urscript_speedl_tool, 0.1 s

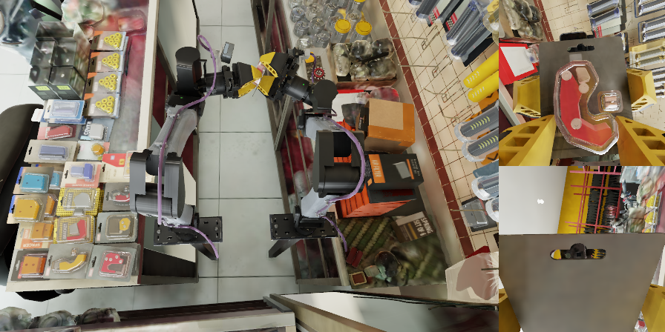R 48 684 532, -91 -18 38, -13 98 15, 93. L 33 685 502, 97 7 21, 12 -96 -25, 52. Camera 994, 2 94 35, 100 -3 0

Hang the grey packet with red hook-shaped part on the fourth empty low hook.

speedl(in_tool([0.000, 0.000, 0.000, 0.00, 0.00, 0.00]), a=5) # right
rq_move(0) # right
speedl(in_tool([-0.003, 0.001, -0.002, 0.00, 0.00, 0.00]), a=5) # left
rq_move(142) # left
